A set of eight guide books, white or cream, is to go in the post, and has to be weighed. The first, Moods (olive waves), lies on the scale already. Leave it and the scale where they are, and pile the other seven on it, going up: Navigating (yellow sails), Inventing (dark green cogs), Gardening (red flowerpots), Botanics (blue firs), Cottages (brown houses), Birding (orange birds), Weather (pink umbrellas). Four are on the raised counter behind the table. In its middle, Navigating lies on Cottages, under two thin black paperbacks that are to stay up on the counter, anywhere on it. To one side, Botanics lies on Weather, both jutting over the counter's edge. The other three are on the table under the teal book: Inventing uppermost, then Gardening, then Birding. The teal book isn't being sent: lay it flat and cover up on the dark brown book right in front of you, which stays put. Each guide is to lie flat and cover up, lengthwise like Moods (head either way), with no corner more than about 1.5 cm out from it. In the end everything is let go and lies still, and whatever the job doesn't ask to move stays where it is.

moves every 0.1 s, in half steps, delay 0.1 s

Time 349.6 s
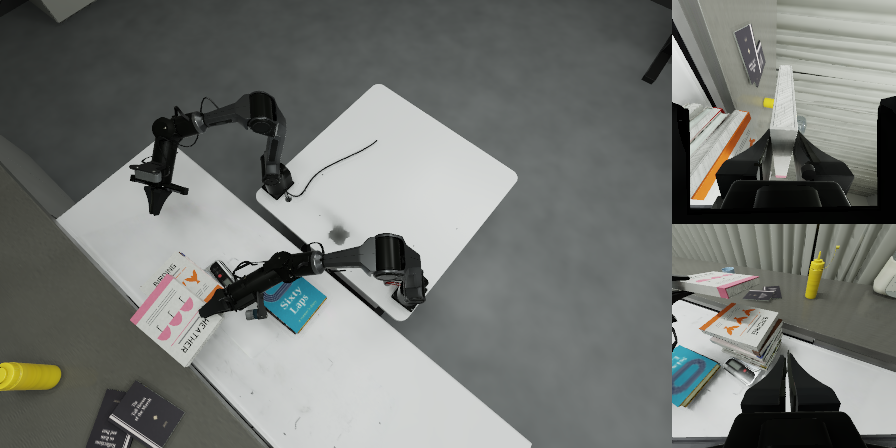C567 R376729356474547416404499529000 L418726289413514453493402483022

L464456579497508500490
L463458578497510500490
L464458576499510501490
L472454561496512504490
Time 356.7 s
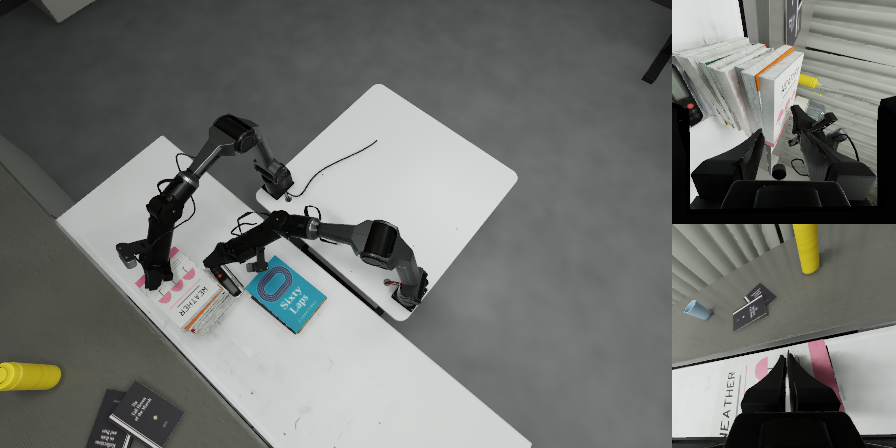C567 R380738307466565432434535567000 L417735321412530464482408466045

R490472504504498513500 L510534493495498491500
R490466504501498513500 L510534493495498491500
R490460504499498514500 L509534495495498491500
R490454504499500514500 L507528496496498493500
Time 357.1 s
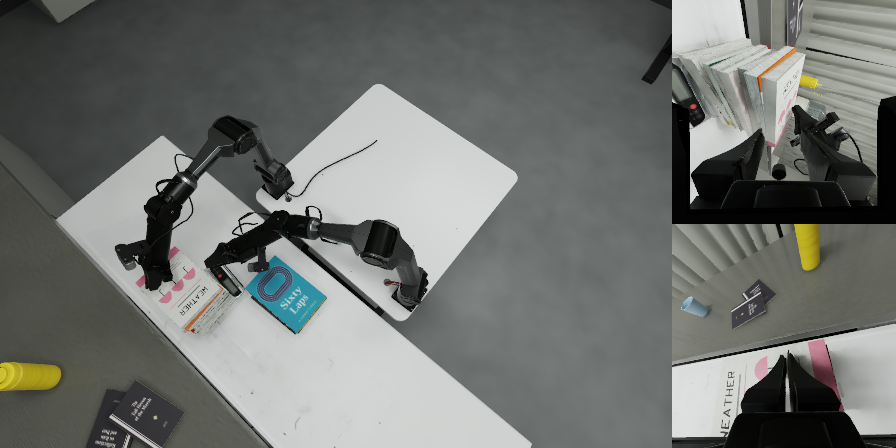C567 R380738307468567434434534567000 L417737320412531464481408467045

R489450502498500515500 L503518497
R487444504495500515500 L501514499
R486438502494500517500 L500510500
R484438501492500518500 L500508500
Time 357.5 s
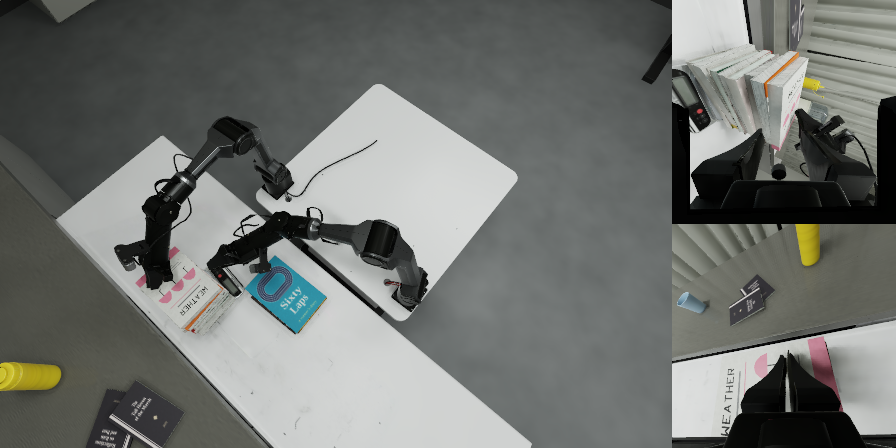C567 R381738308470570436434533568000 L418738320413532463480408468045

R485438498489502518500 L499506501
R482438498488502519500 L499504501
R480438496488502519500
R480438496488502519500
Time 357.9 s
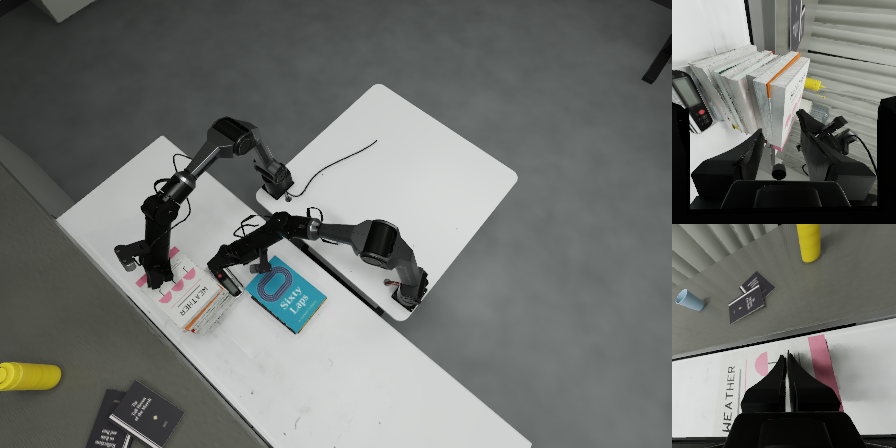C567 R381738308470571436434533568000 L418739320413533463479408468045

R480438496488502519500
R485444498489502518500
R487454498489502515500
R493466498491502508500
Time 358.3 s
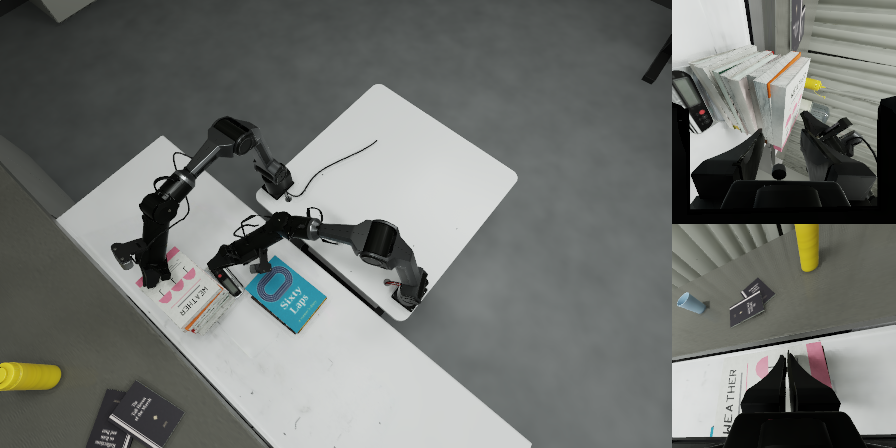C567 R379733308466568435432530567000 L418739320413533463479408468045

R497480497494500505500
R499492499
hold
hold
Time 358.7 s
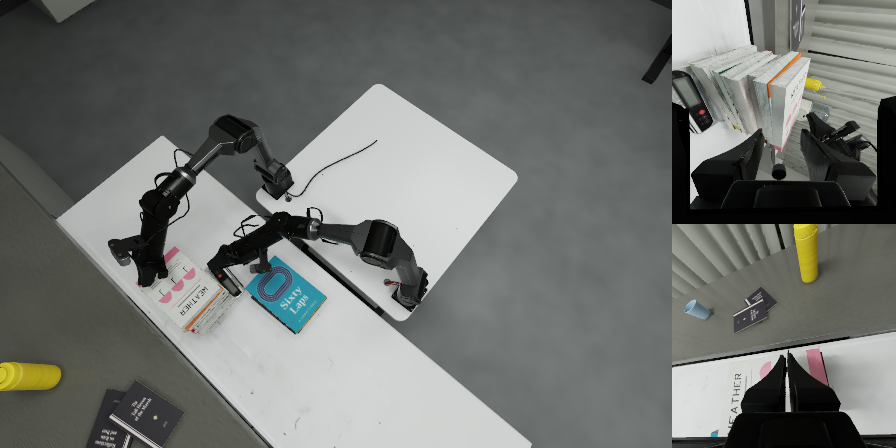C567 R379731308464565433432530567000 L418739320413533463479408468045

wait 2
R499482523500494506514 L519498491500498500508
R498462545500488511512 L539498483500496500509
R498468542500488508509 L535498484500496500505
R498490557502486509515 L542490481500496503507
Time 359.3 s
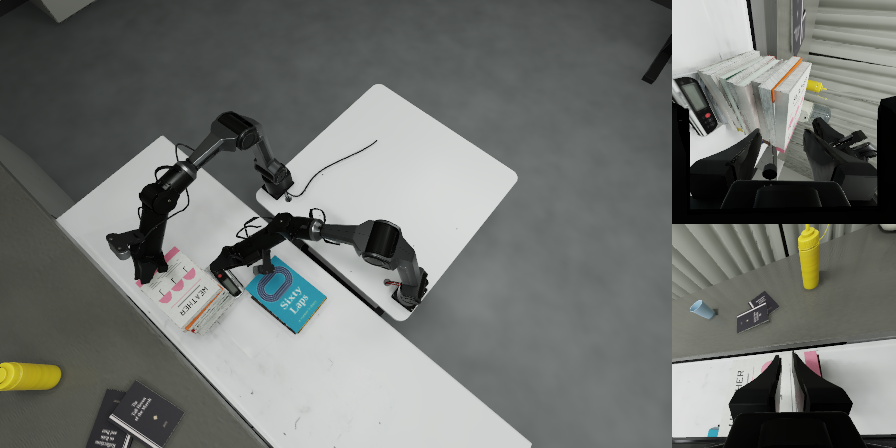C567 R378724312463561430427527562011 L422740318414534461478408468053

R499512566505482509515 L549490477500496503507
R500524579505480512522 L558494468501496501511
R498524581504478513515 L561494466501496501508
R500524579502478514522 L560498464500496503512
